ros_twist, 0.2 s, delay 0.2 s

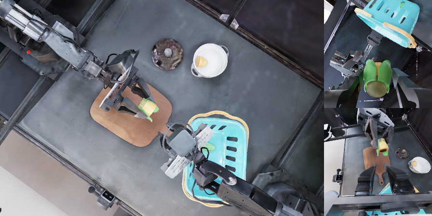R -16 -29 223, 12 80 -59, 99 -17 -3, 23. L 6 44 222, 0 -98 -17, 84 9 -53, 46. Camera -18 -21 912, 7 5 -100, 57 -82 0

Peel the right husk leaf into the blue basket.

right_twist: {linear: {x: -0.001, y: 0.027, z: -0.008}, angular: {x: -0.01, y: 0.02, z: -0.01}}
right_gripper: {position: 0.024}
left_twist: {linear: {x: 0.000, y: 0.000, z: 0.000}, angular: {x: 0.00, y: 0.00, z: 0.00}}
left_gripper: {position: 0.035}
